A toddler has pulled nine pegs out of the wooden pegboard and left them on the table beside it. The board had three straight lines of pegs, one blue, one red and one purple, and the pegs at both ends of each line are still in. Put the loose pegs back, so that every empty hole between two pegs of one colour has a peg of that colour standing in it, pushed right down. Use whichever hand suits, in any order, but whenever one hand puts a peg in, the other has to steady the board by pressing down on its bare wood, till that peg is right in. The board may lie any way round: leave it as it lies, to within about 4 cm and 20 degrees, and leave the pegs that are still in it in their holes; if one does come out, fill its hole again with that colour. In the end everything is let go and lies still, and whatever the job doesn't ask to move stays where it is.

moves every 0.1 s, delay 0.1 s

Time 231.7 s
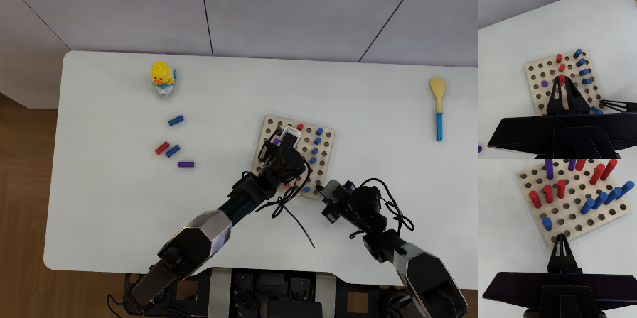C582 R550819278441564550564500577000 L532806305538570561587495452012

L508507500504503502490
L504503499
L503500499
hold
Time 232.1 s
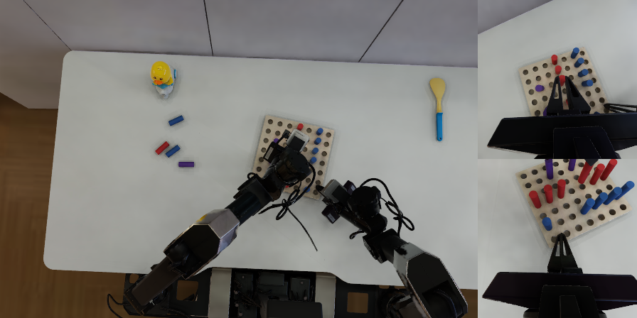C582 R550819278441564550564500577000 L535809305538568562586499449012

hold
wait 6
R500502499 L500501500
R501504498 L500502501
R501506498 L501503502
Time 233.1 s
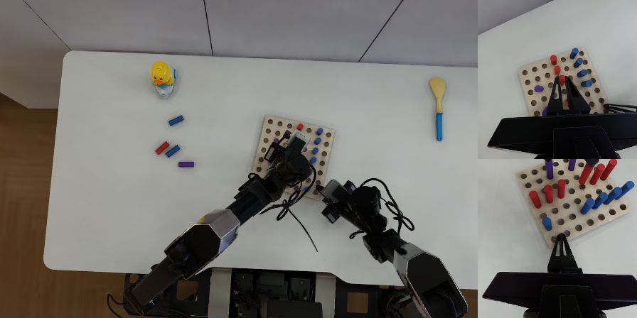C582 R550819278441563550564500577000 L536809305538568563586500448012

R502508497 L501506502
R502508497 L500507502
R502508497 L500507501499500501490
R502508497 L499508501
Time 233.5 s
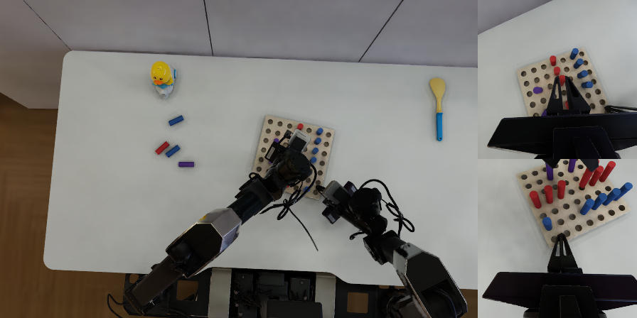C582 R550819278440562551564499577000 L536811305538568563586500448012

R501508497 L499508501
R502508497 L500508502
R502508497 L500508502499500501490
R501508497 L499508501501500500490
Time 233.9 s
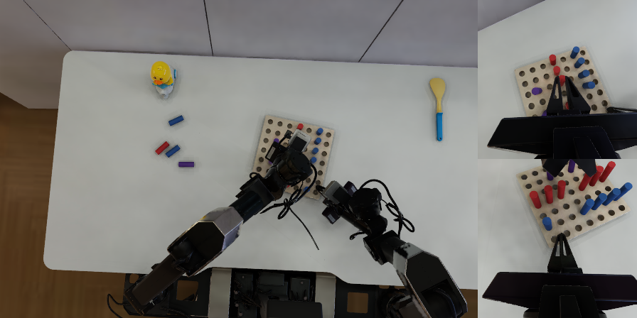C582 R550819278440562551564499577000 L536812305538568563585500448012

R502508498 L499508500503499498490
R502508497 L497506498506499495490
R502508497 L497504497507500493490
R501508497 L497502497504500496490
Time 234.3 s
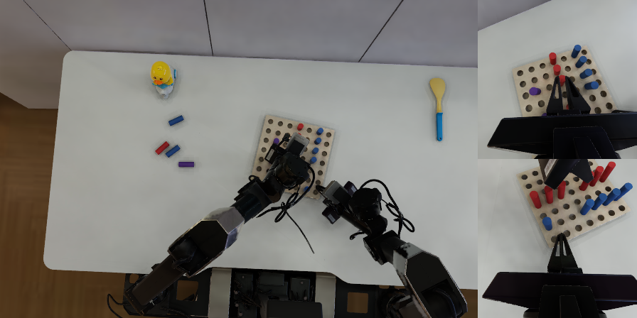C582 R550819278440562551564499577000 L537815306541562567586499448012

R501508497 L498502499
R501508497 L499501499
R501508497
R502508497
R502508497
R501508497
R501508497
R502508497
R501508497
R501508497
R502508497
R501508497
R501508497
R501508497 L500500500500501499490
R502508497 L500500500500501499514
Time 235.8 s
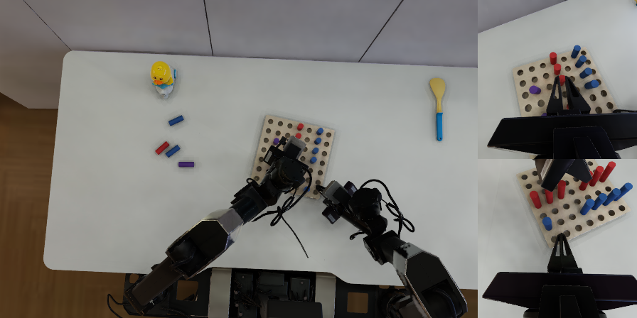C582 R550819278440562551564499577000 L536815305542559568586498449012

R502508497
R501508497 L501499501
R501508497 L501498501500500499494
R501508497 L501495500501500499493
